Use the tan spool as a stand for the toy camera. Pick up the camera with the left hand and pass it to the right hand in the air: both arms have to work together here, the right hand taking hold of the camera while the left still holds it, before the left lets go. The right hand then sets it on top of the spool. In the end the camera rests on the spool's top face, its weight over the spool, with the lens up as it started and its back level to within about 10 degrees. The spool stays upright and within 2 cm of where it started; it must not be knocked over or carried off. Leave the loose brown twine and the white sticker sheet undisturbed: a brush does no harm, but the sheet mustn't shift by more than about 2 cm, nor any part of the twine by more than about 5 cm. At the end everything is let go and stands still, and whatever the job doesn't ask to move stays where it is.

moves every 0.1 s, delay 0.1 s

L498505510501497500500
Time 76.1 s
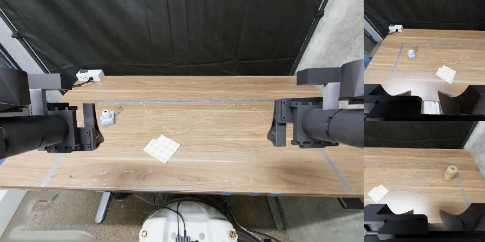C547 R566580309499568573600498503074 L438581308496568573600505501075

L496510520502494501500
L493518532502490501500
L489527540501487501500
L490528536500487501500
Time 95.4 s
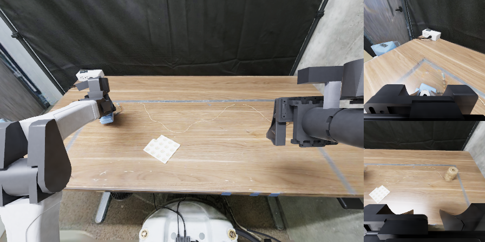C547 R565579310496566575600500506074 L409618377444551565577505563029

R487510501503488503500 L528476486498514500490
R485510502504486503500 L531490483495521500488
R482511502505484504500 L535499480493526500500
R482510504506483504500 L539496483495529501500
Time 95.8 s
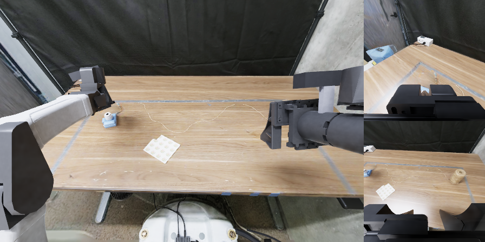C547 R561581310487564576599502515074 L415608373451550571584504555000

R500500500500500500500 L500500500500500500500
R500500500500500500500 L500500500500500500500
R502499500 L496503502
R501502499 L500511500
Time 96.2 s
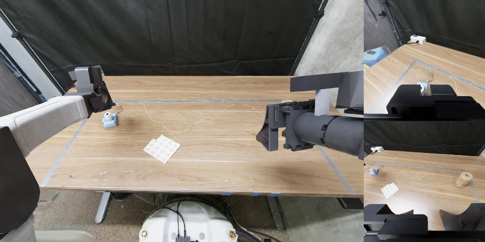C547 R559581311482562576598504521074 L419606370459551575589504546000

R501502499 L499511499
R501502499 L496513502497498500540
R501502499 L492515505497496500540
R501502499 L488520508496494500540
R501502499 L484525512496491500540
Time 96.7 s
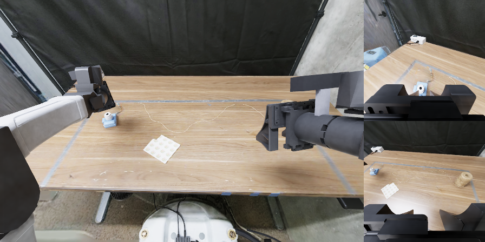C547 R559581311482562576598504521074 L419604371458550576589503546048

R501502499 L482537511494489500526
R501502499 L480550506491487500514
R500502499 L481557502490488500500
R500502499 L483557500490489500500
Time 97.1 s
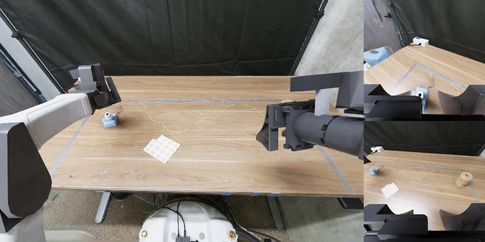C547 R559581311482562576598504521074 L416607375453549574585503552075

R500502499 L486546498492491500500
R501502499 L487540499494493501500
R500502499 L488536500495495501500
R500502499 L489536501496496501500
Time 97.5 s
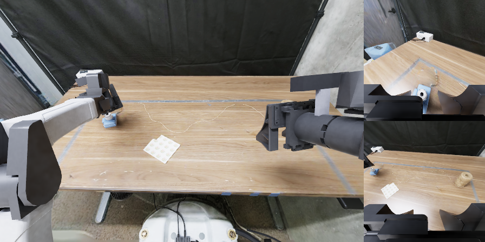C547 R559581311482562576598503521074 L414616375449552569582505557074

R500502499 L490538502496496500500
R501502499 L490538502496497500500
R500502499 L491538501496497500500
R500502499 L491536501497497500500
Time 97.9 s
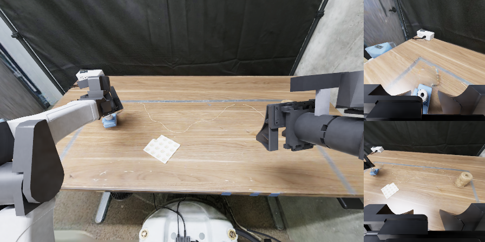C547 R559581311482562576598503521074 L413619375449553568582505557074

R500502499 L492536501497497500492
R501502499 L492538500496497500492
R500502499 L492539498495497500500
R500502499 L493538497495497500500
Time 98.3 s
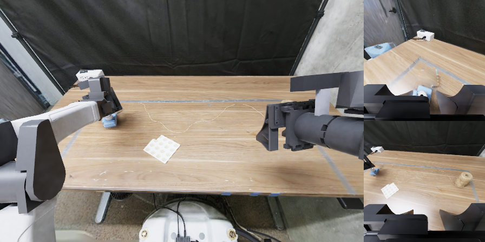C547 R559581311482562576598504521074 L413620376449552569582505558066

R500502499 L493535497495497500500
R501502499 L493533497495497500500
R500502499 L492533496495497500500
R500502499 L492533496495497500500
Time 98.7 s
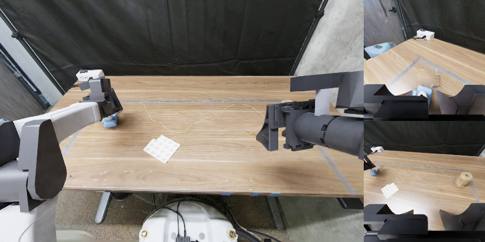C547 R559581311482562576598504521074 L413621377449551569582504558066

R500502499 L493534496495497500500
R501502499 L493534496495497500500
R501502499 L493534496495497500500
R500502499 L493534496495497500500
R500502499 L493534496495497500500
R500502499 L494532495494498500500
R500502499 L494526495495498500500
R500502499 L495522496496498500500
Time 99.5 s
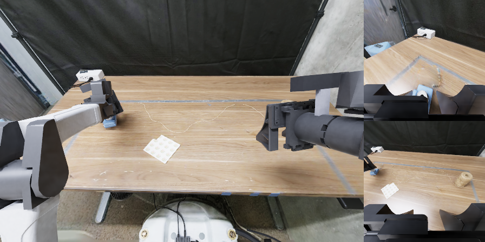C547 R559581311482562576598504521074 L412624377448552568581505558066

R501502499 L495522496496498500500
R501502499 L495522496496498500500
R500502499 L495522496496498500500
L495522496496498500500
L496520496496499500500
R500502499 L498514497
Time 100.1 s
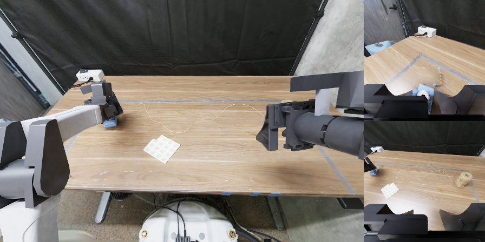C547 R559581311482562577598503520074 L411628376447554566580506559066

R500502499 L499505498
R500502499 L500500500
R500502499
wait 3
L500493500501500501500
L500487500502500501500
L500488500
L501488501
L501488501
L501488501
L501488501
L501488501
L501489501
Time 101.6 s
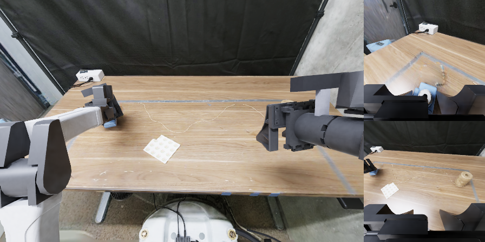C547 R559581311482562576598504520074 L411629375447555565580507560066

L501489501
L501489501
L501489501
L501489501
L501489501
L501489501
L501489501
L501490501
L501493501
L501497500
hold
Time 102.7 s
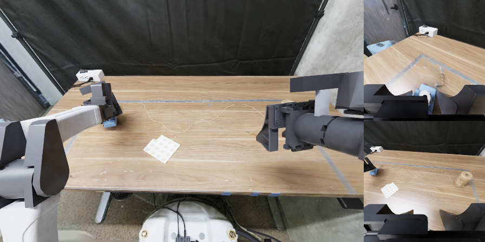C547 R559582310482562576598504520074 L411626376447553566580506560066

L501502500
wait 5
L500501500500500500460
L500501500500500500460
L500501500500500500460
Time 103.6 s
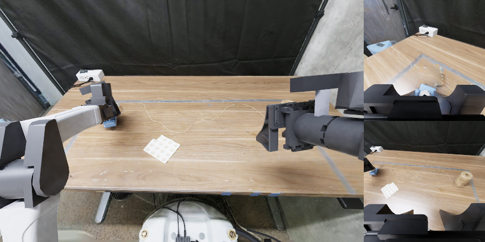C547 R559582310482562576598504520074 L411626376447553566580506560031

L500502500500500500470
L501502499500500500472
L501502500500500500472
L500502500500500500472
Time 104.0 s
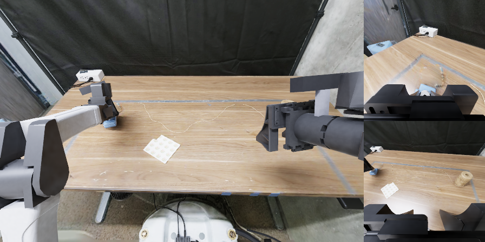C547 R559582310482562576598504520074 L411626376446553566580506560029

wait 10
L500502499
hold
hold
L501502499
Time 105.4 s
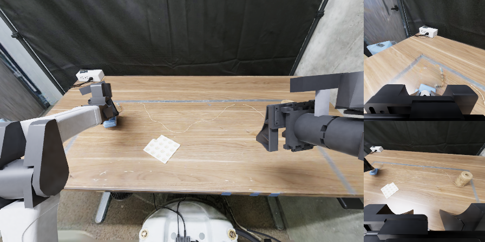C547 R559582310482562576598504520074 L411626376446552566580506560029

L501502499
L501502499
L500502499
L500502499
L500502499
L500502499
L500502499
L499502499
L500502499
hold
L500502499
R498500500501498500500 L503490496
R496501501501496501500 L506478494
R493503501502494502500 L513468488499504500490
R490501503504492502500 L521457484499507500490
R490499504505492502500 L521460488500507500490
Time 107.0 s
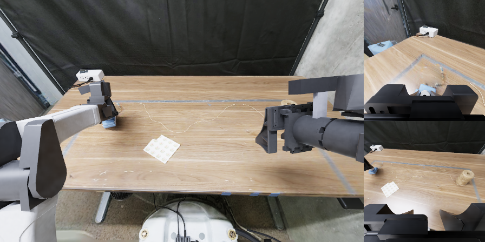C547 R559584310481564575598505521074 L411623373447554565580507560029

R488494507508490502500 L527463490501515499490
R486492510510488503500 L531472488500521499490
R483492510511485504500 L536480483498527499490
R481492510512484504500 L540477487500530499490
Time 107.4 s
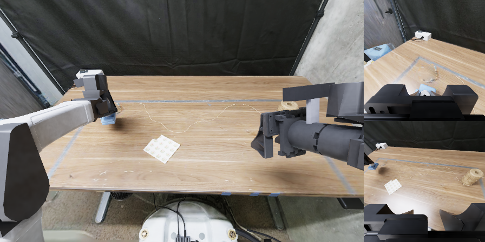C547 R556587309474563573596507527074 L417614368454554571586507551029

R481491511513483504500 L544472491502531499490
R481490512513483504500 L547467493505532499490
R481489512514483504500 L548467493506533498490
R481490512514483505500 L548470492505533498490
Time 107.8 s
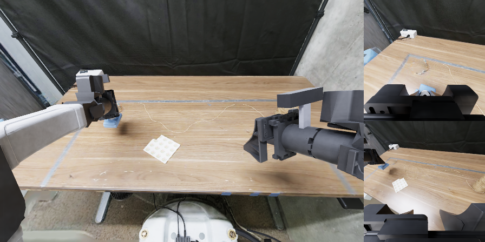C547 R550589310460558571590510542074 L429609361476557579597507524029

R481493512513483505500 L547472491505533498490
R481494512512483505500 L548475489505533499490
R481494512512483504500 L549478486504533499490
R481495512512483504500 L550479485503533499490
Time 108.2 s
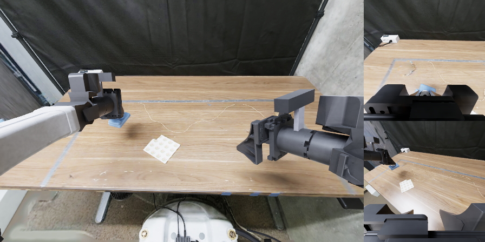C547 R545590311448551568583512554074 L440603358500555583600506496029

R481495511512483504500 L550480483503533499490
R481495511512483504500 L549483479501533499490
R481495511512483505500 L549487475500533499490
R480496510512483505500 L549490474499533499490
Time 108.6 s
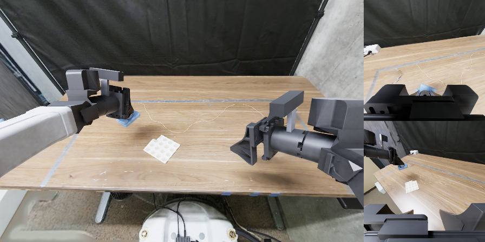C547 R541591312439546564576513563074 L450599355521552583596506472029

R480495510512482505500 L549491472498533498490
R479495509513482504500 L548492471498533498490
R479494509513482504500 L548489471499533498490
R479494508513482505500 L547485472500533498490
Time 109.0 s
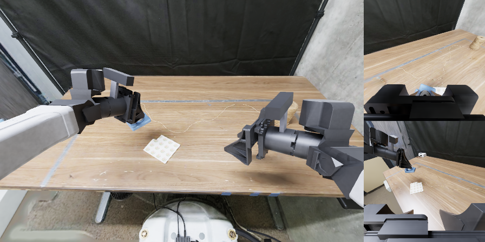C547 R536593314429540558567513573074 L463599349543554573584505446029

R479495508513482505500 L548481474501533498490
R478495507513482505500 L547477476502533498490
R477495506513482505500 L547479476502533498490
R477494506513482505500 L546486474501532498490
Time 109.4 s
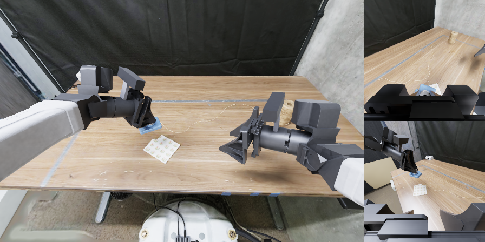C547 R532594316420533550556512582074 L475595342562554558566506425029

R478494506512483504500 L545495473498532498490
R480493506512484504500 L544502473496532498490
R485489505511487503500 L531506480495524498490
R487486507512489503500 L528506479495522498490
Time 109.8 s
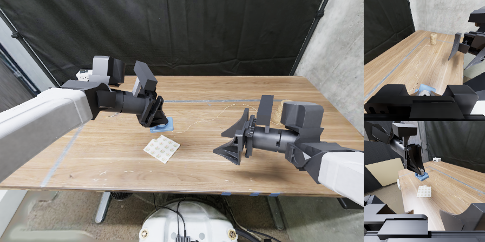C547 R527597316413529541545512588074 L488591337576552540542508410029

R488484508513490503500 L525504480496520498490
R487484509512490503500 L527501483497519498490
R488485509512490503500 L526501484497518498490
R489484509511491502500 L523502485497516498490
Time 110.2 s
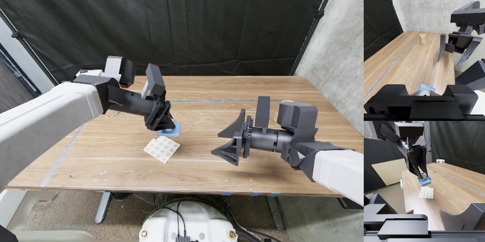C547 R525597316410526536540511591074 L494592332581553526526507404029

R490483510512492502500 L518503488496514498490
R491483509511493502500 L516503489496512498490
R492485509510494502500 L513502492496509497490
R492486509510494502500 L513502491496509497490
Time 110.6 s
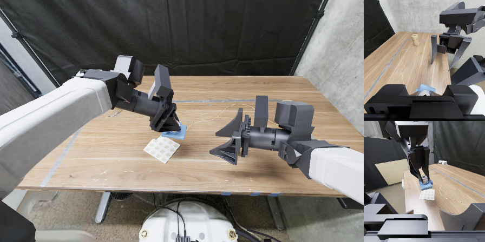C547 R524597316409524533536510593074 L499592330583554517516507402029

R491486509510493502500 L514501491497509497490
R491485509510493502500 L515501492497510497490
R492485509510494502500 L514501493497508497490
R493484508510495501500 L512501495497506497490
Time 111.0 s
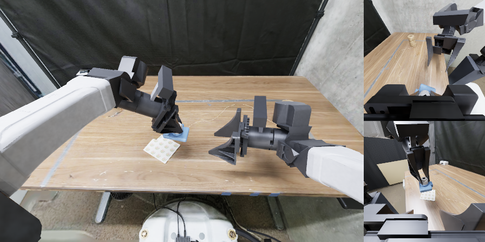C547 R523597317408523531534510593074 L501592328584554513510507401029

R494485508510495501500 L509501496496505497490
R494485508510495501500 L508501497496504497490
R494485508509495501500 L508501498497504497490
R494485508509496501500 L507501498497503498490
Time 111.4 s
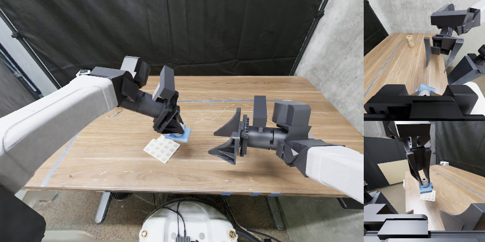C547 R523597317408523531534508594074 L501592327584553511508507401029

R494486508509496501500 L507501498497503498490
R494487507508496501500 L507501498497503497490
R495487507508496501500 L507501498497503497490
R495487507508496501500 L507501498497503498490
R495487507508496501500 L507501498497503498490
R495487507508496501500 L507501498497503498490
R495487507508496501500 L507501498497503497490
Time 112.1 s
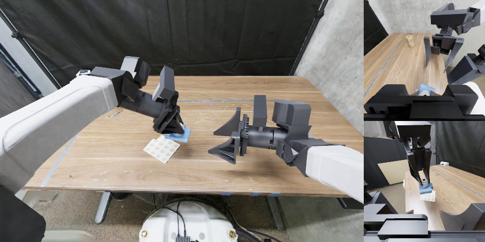C547 R523597317408523531533508594074 L501592327584554511508507401029

R495488507507496501500 L507501498497503497490
R496492505506497501500 L507501498497503498490
R498497502503499501500 L506501499497503498490
L506501499498503498490
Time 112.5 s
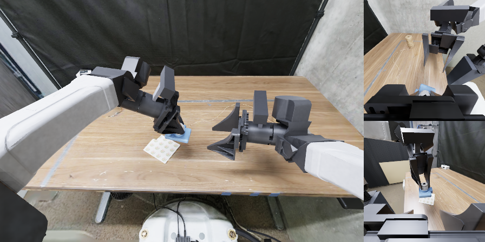C547 R522593319407520529530502595074 L502592327584553509507506400029

L505501498498502498490
R499502499 L505501498498502498490
R499503498 L505501498498502498490
R500503498 L505501498498502498490
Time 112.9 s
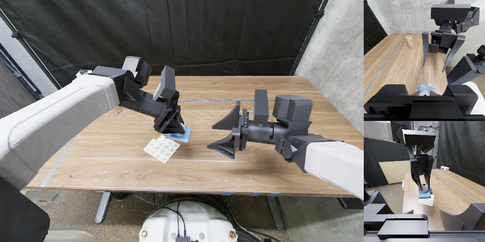C547 R522593320406519530530500595074 L502592327584553509507506400029

R500503498 L505501498498502498490
R500503497 L505501498498502498490
R500504498 L504501498498502498490
R500503498 L503501499
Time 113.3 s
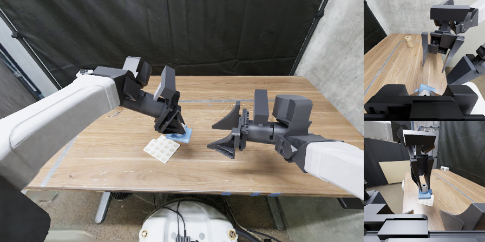C547 R522593320406519530530500595074 L503593327585552508506505400029

R500503498
R500503498 L501498500
R500503498 L501498501
R500503498
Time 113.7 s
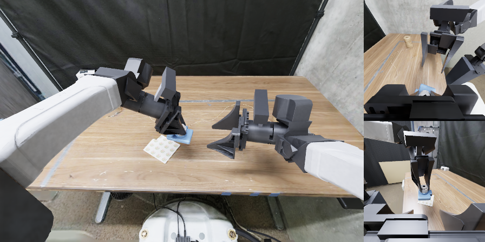C547 R522593320406519530530500595074 L503593327585552507506504400029

R500503498
R500503498
R500503498
R494505499498499500500
R488506501
